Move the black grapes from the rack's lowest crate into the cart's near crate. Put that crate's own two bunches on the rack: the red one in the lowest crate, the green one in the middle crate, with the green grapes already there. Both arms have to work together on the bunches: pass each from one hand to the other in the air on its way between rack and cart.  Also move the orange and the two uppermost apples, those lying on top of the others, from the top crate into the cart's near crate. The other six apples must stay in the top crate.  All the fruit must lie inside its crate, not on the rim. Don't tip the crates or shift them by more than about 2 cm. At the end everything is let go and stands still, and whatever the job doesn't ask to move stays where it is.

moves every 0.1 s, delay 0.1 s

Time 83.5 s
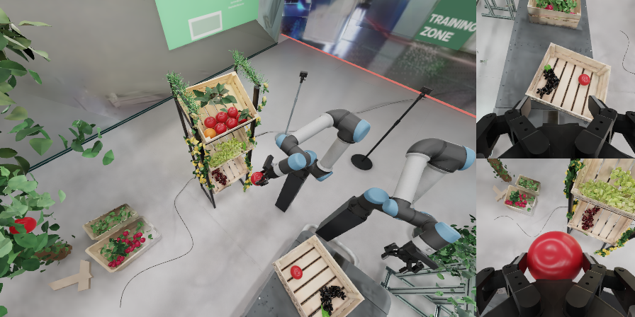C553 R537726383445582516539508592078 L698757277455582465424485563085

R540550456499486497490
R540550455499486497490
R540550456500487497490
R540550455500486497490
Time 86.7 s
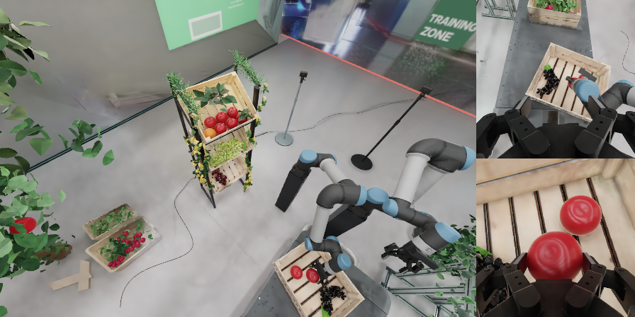C553 R637865272463591481471508595078 L698757277455582465424485563085

R500522498
R500518497
R500509498500499500514
R500503498500499500507
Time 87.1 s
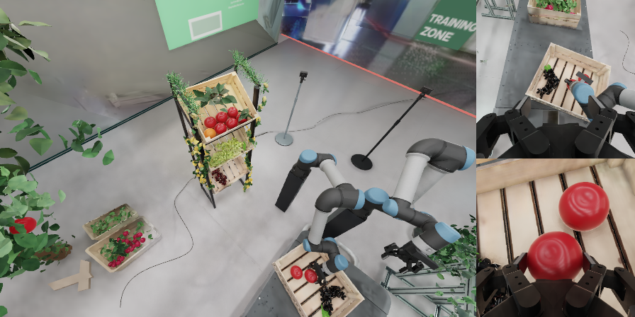C553 R637875272463591481471508595078 L698757277455582465424485563085

R500499498500499500507
R500499498
R500499498
hold
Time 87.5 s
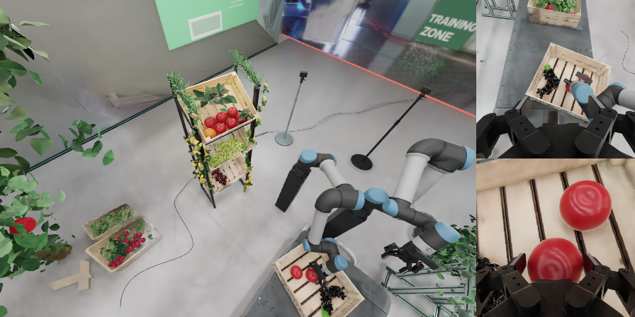C553 R637875272463591481470508595085 L698757277455582465424485563085

hold
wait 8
R503493501
R506486503
R510471505
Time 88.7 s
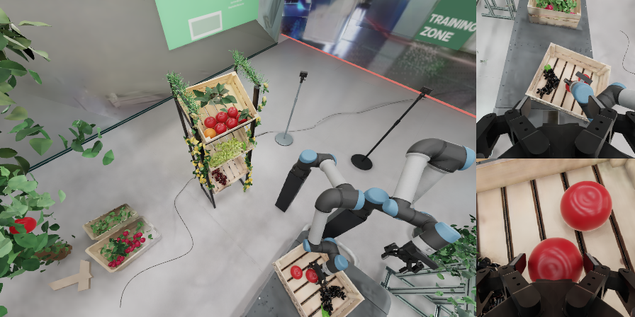C553 R637874272463591481470508595085 L698757277455582465424485563085

R511461506
R508444504
R504435502
R501424500
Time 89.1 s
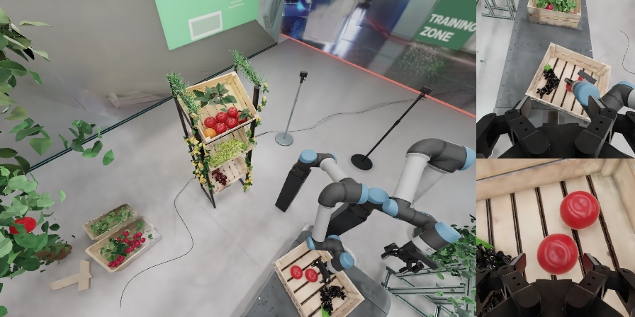C553 R640860274463591481470508595085 L698757277455582465424485563085

R501421501
R493420506
R486422512
R469433523
